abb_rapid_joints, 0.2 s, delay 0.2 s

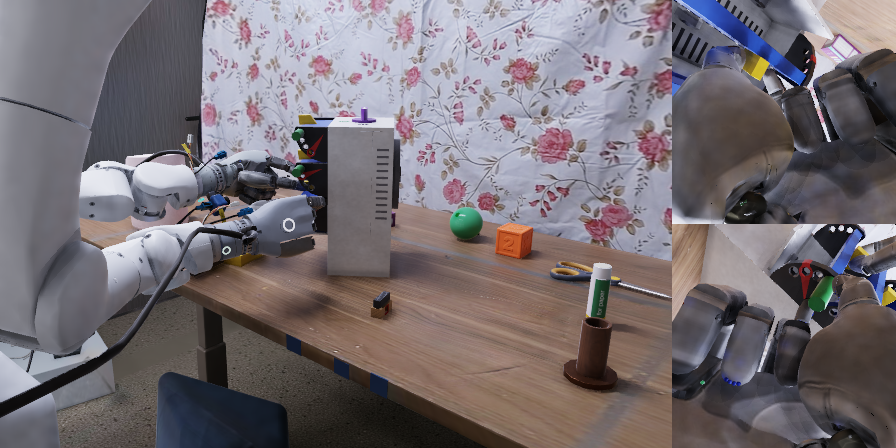R joints -78 -4 -41 -103 -29 -7 -55, 445 21 135, 78 57 -24, -57 82 9, 26, tips -57 -150 229, -54 -182 228, -25 -142 131, -7 -151 124, 12 -154 121. L joints 76 14 15 -116 26 10 17, 527 88 149, 55 -73 -41, 80 61 -1, 24, tips -53 148 226, -53 180 226, -20 145 129, -1 149 123, 18 154 119. Camera -250 -674 394, 72 63 -28, 66 -75 0
T_ROB_R: MoveAbsJ [-78.0,-3.7,-41.1,-102.5,-28.8,-7.5,-55.2], vmax, fine, tool0;
T_ROB_R: g_MoveTo 25.9;
T_ROB_R: Set_thumb [-56.8,-150.2,229.1];
T_ROB_R: Set_index [-54.3,-182.4,228.3];
T_ROB_R: Set_middle [-25.5,-142.3,130.8];
T_ROB_R: Set_ring [-7.0,-150.6,123.7];
T_ROB_R: Set_little [12.3,-154.4,120.8];
T_ROB_L: MoveAbsJ [75.8,14.4,15.4,-116.1,25.7,9.6,16.6], vmax, fine, tool0;
T_ROB_L: g_MoveTo 24.2;
T_ROB_L: Set_thumb [-53.0,147.7,226.0];
T_ROB_L: Set_index [-52.5,180.1,226.0];
T_ROB_L: Set_middle [-20.3,145.4,129.0];
T_ROB_L: Set_ring [-1.0,148.7,123.5];
T_ROB_L: Set_little [18.0,153.6,118.7];

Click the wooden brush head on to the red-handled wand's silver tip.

T_ROB_R: MoveAbsJ [-84.7,-11.7,-36.9,-111.3,-30.8,-6.9,-48.4], vmax, fine, tool0;
T_ROB_R: g_MoveTo 36.4;
T_ROB_R: Set_thumb [-57.9,-148.0,229.8];
T_ROB_R: Set_index [-55.3,-185.2,229.1];
T_ROB_R: Set_middle [-25.5,-142.4,130.7];
T_ROB_L: MoveAbsJ [80.0,16.6,11.7,-120.2,24.1,9.9,15.3], vmax, fine, tool0;
T_ROB_L: g_MoveTo 26.6;
T_ROB_L: Set_thumb [-52.7,148.3,225.8];
T_ROB_L: Set_index [-52.3,179.6,225.9];
